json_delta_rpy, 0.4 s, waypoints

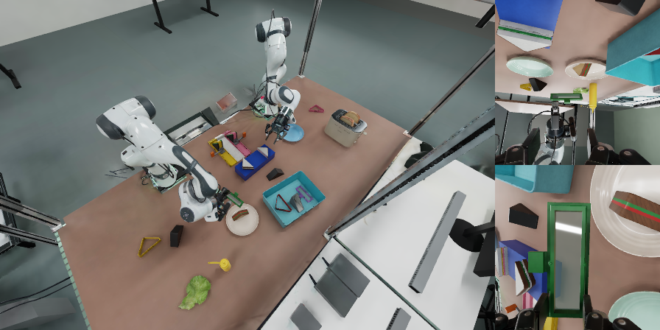R 442 -333 169, -18 67 -72, 6 -72 -69, 35. L 393 76 281, 25 -88 -39, 95 31 -7, 48. Camera 871 -572 1204, -40 38 -83, 68 73 0

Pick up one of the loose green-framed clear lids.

{"right": {"position": {"x": -46.5, "y": 144.3, "z": 40.1}, "rotation": {"roll": 10.6, "pitch": 3.3, "yaw": 2.9}, "grip": 0.00}, "left": {"position": {"x": -6.4, "y": -2.5, "z": 6.3}, "rotation": {"roll": -0.4, "pitch": 0.8, "yaw": -0.2}}}
